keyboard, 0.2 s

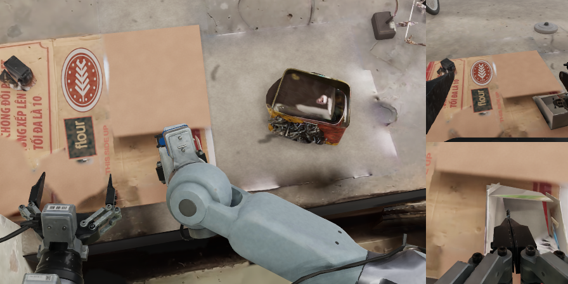R -75 1020 391, -18 83 53, 95 1 30, 2. L -212 815 283, 0 28 96, 100 4 -1, 101. Camera 1078, 0 92 38, 100 0 0

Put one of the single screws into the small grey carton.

R> f7 w3 x2
